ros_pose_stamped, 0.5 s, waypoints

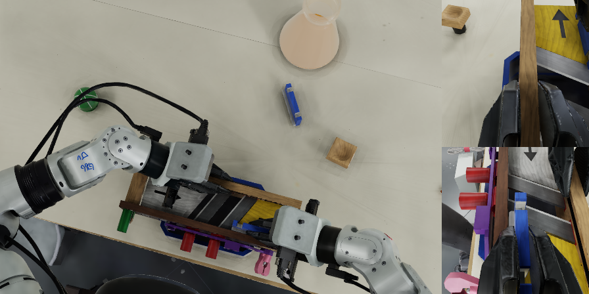R 200 -72 119, 6 87 -50, 100 -6 1, 8. L 256 -15 106, -5 -86 -50, -100 5 1, 12. Camera 102 -44 918, 25 6 -97, 22 -98 0
right_pose: {position: {x: 0.2005, y: -0.0717, z: 0.1192}, orientation: {x: -0.629, y: -0.593, z: -0.368, w: 0.341}}
right_gripper: {position: 0.0076}
left_pose: {position: {x: 0.2565, y: -0.0145, z: 0.1058}, orientation: {x: 0.598, y: -0.627, z: 0.342, w: 0.364}}
left_gripper: {position: 0.0117}

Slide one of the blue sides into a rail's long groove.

right_pose: {position: {x: 0.1927, y: -0.0769, z: 0.1187}, orientation: {x: -0.629, y: -0.594, z: -0.365, w: 0.343}}
right_gripper: {position: 0.0000}
left_gripper: {position: 0.0000}
